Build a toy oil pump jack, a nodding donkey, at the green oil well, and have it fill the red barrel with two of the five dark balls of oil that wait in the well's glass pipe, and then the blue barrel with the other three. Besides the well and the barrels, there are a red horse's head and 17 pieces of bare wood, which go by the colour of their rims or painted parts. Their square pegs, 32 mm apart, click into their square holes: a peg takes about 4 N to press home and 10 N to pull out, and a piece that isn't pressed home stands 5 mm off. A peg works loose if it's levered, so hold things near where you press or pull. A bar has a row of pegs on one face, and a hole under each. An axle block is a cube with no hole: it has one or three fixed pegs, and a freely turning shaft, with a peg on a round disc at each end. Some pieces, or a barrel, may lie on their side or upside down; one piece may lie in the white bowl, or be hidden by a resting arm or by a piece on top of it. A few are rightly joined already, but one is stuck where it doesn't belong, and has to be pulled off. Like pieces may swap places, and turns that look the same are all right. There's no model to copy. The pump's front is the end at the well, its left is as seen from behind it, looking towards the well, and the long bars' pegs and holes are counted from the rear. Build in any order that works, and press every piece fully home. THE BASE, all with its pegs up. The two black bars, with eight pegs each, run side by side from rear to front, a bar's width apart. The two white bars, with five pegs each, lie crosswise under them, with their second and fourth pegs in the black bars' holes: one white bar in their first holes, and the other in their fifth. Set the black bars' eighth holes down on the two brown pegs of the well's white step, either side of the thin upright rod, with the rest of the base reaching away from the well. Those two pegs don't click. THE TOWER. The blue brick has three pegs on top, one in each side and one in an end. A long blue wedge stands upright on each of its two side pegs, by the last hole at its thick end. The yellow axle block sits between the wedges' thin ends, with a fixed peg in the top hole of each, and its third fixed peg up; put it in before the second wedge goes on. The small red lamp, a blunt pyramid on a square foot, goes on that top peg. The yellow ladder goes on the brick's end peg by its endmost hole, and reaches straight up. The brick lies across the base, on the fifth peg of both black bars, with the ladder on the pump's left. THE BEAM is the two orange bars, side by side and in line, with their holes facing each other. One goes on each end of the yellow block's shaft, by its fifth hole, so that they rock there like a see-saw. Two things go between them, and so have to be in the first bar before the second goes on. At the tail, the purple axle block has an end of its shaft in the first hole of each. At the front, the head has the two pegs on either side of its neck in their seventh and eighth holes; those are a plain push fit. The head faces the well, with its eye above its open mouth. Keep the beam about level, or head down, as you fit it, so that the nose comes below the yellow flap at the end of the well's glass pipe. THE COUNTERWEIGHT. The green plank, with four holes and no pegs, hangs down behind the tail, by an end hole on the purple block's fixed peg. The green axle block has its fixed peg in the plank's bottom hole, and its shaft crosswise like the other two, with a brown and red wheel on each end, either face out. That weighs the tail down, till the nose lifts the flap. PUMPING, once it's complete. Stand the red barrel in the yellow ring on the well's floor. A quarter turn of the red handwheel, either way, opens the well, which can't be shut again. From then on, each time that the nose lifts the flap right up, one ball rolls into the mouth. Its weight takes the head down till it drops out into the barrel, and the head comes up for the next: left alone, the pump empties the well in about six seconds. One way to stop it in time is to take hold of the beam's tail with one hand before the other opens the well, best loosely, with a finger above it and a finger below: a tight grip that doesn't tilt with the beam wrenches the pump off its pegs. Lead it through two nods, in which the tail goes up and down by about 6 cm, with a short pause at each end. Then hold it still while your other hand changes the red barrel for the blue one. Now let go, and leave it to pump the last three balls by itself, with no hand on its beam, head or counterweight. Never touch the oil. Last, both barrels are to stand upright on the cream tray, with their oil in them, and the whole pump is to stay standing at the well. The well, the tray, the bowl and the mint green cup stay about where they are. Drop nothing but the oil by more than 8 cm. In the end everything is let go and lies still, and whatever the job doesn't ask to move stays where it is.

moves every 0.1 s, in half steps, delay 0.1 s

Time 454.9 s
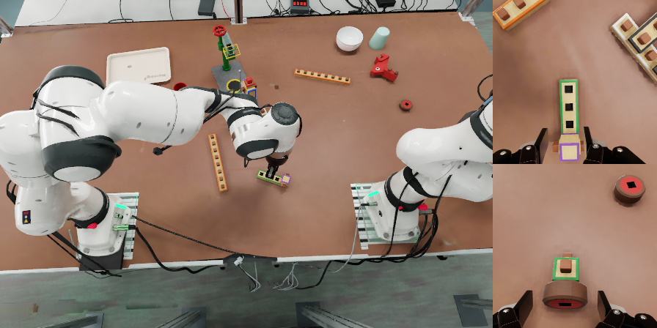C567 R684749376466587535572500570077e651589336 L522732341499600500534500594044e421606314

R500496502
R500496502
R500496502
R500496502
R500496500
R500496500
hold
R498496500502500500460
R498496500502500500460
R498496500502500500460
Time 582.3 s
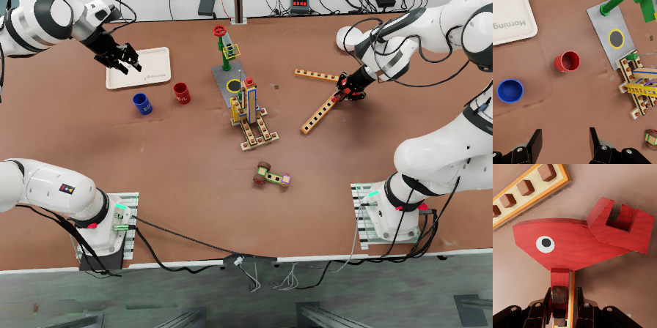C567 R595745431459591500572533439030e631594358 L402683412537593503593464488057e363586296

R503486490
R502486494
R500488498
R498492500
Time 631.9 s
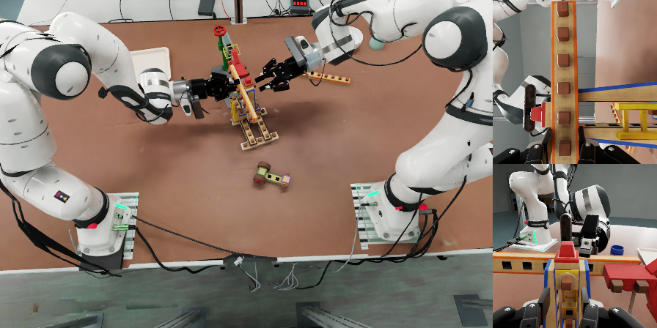C567 R507704415410526465464501593040e615602368 L491703415599499512502600499031e392604349

R494502498
R496502500
hold
R506500504
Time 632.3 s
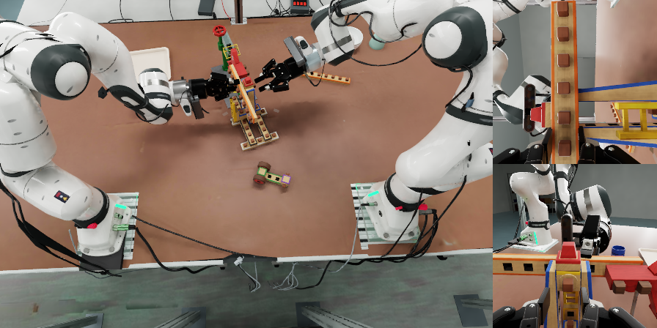C567 R507704414410525465464502593040e615602368 L491703415599499512501600499031e392604349

R512498507 L500502498496500502490
R529492514 L500502498492500500490
R545488519 L500502498488500497490
R545486519 L500502498488500495490
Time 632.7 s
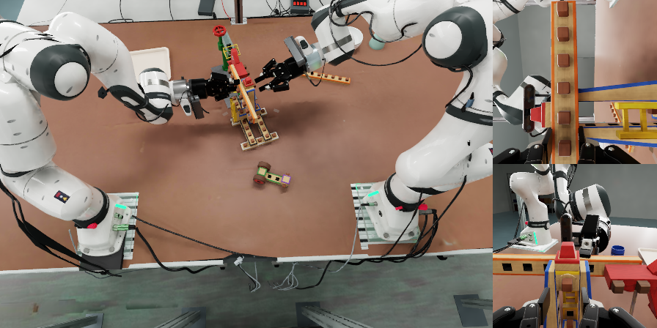C567 R507704415410525465464502593040e616602368 L492703415599499512501600499031e392603349

R549482515502498500500 L500504498486500495490
R545480511 L500504498484500495490
R540480506 L500504500484500493490
R536482504 L500504500484500493490
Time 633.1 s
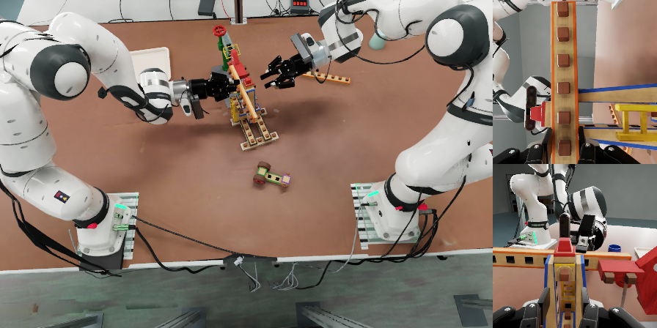C567 R513703418410525465465501594040e618602368 L491703414599499512501600496031e392603349

R532484502 L500504500486500493490
R532484500 L500504500486500491490
R532484500 L502504500484500491490
R534484500 L502504500482500491490
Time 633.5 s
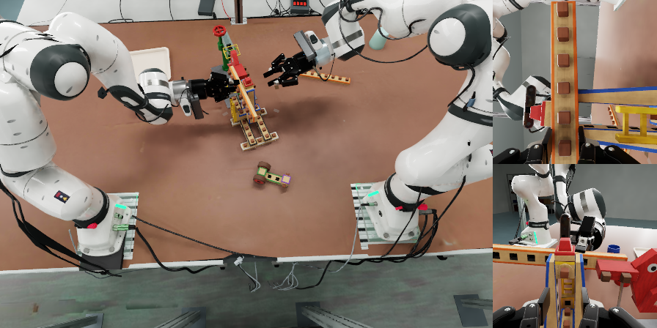C567 R515702419410525465464501593040e619601368 L491703414599499512502600492031e392603349

R528486500 L502504500486500491490
R522488497 L504502502488500491490
R518490495 L506502502488500491490
R516490493 L506502502490500491490
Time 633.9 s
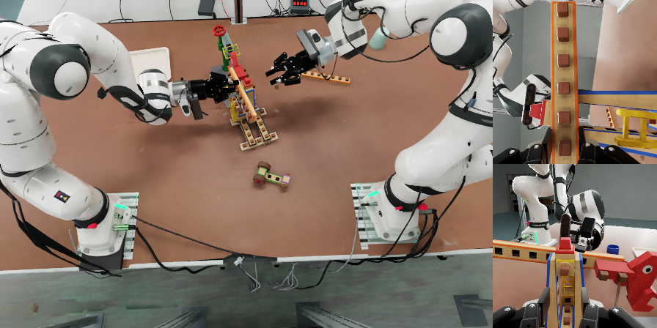C567 R517701420410525465465501594040e619601367 L491704414599499512502599488031e392603349

R516490493 L506502502492500492490
R514490497 L506502502494500492490
R510492499 L508502502498500494490
R506496498 L508500504
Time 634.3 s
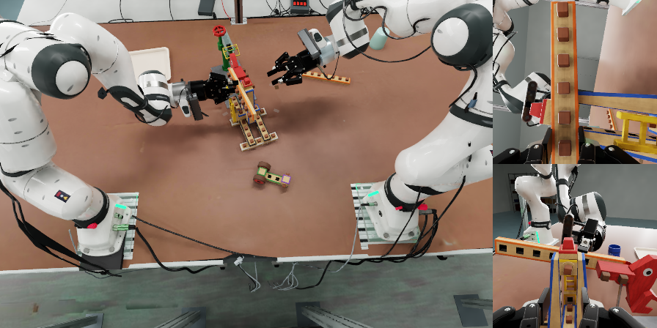C567 R519700419410525465464501593040e620600366 L491704414599497512505599484031e392604350

L508500504
L508500504
R498504502 L508500504
R498502502 L506500504
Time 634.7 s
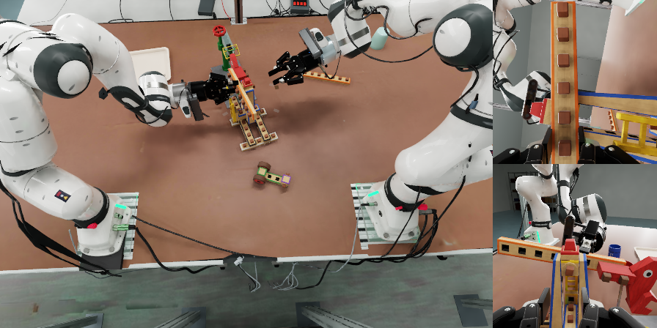C567 R519700419410526465464501593040e620599365 L491704414599495512507598483031e392605351

R498502504 L506500502
R498502504 L504500502
R498502504 L504500502
R498502504
R498502504
R498502504
R498502504 L502498502500500500514
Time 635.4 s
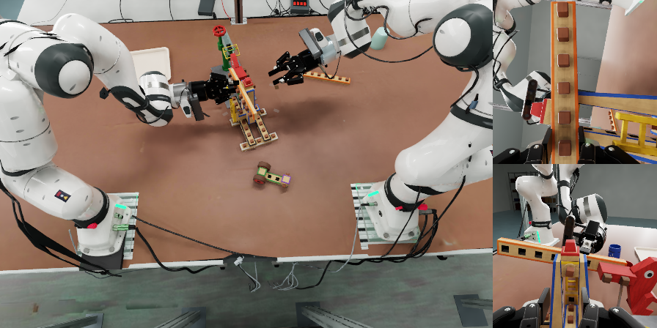C567 R520700419410526465464501593040e620599365 L491704414599495512507598484031e392605351

R498502504 L502498500500500500511
R498502504 L500498500500500500511
R498502504 L500500500500500500507
R498502504
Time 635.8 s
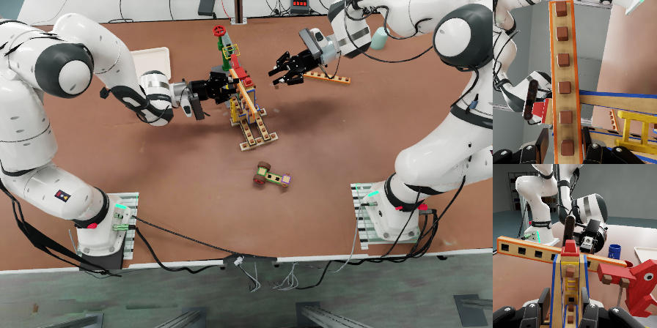C567 R520700419410526465464501593040e620600365 L492703415599495512507599485043e393605351

R498502502
R498504502
R498504502
R498504502
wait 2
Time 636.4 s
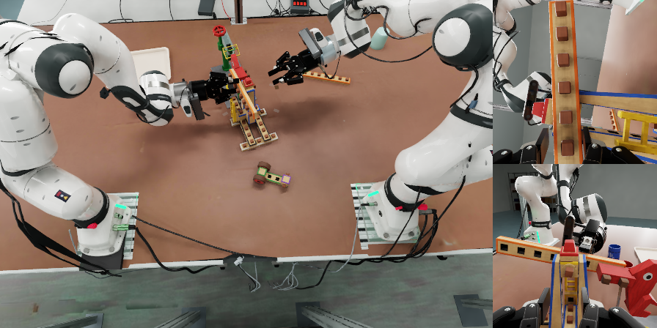C567 R519700419410526465464501593040e620600366 L492703415599495512507599485043e393605351

R503502488504498496500 L490504497
R505504476508494494500 L482504495
R515508451515488487500 L460504494
R520512427523482481500 L442502491
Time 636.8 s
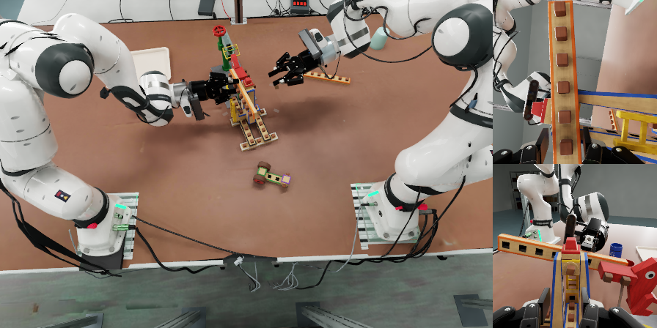C567 R520701419411527463462501592040e620600366 L491704415599495512507599484043e392605352

R526512405529480476500 L431496484
R528512391534478472500 L425486476500504498500
R528506403531482476500 L433480474500506498500
R532506402531480476500 L452458459502512498509
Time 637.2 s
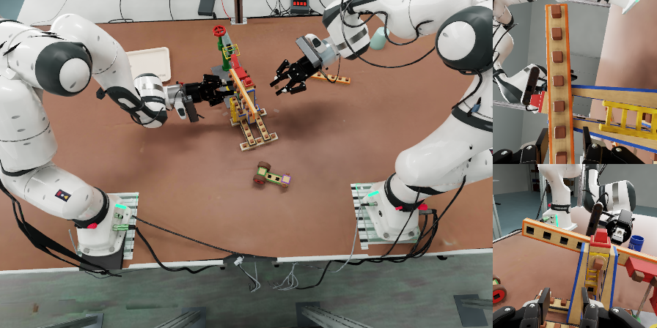C567 R522705408419538456451496587040e619597361 L484707414599496513507598483043e391605352

R538510402531478476500 L471438444502516498509
R537510416529482478500 L481434443502516498509
R535516414529482478500 L496432428502520498506
R537522410529478478500 L509436414500524498506
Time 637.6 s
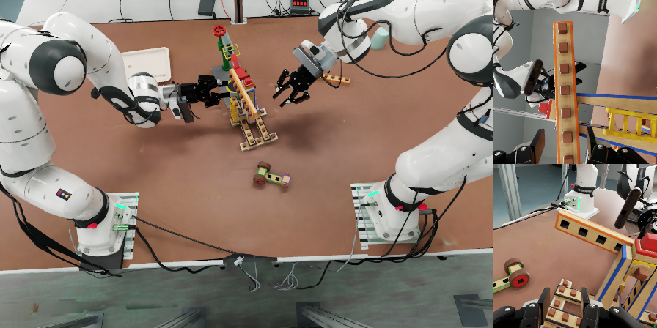C567 R525706397429551452440492580040e618592351 L482703410600494508507599485052e389603351

R535522416527480480500 L515444415498524498506
R535530416527478480500 L519462413496526498500
R537538416527478480500 L521480415496526498500
R539542420527478482500 L517490421496524498500
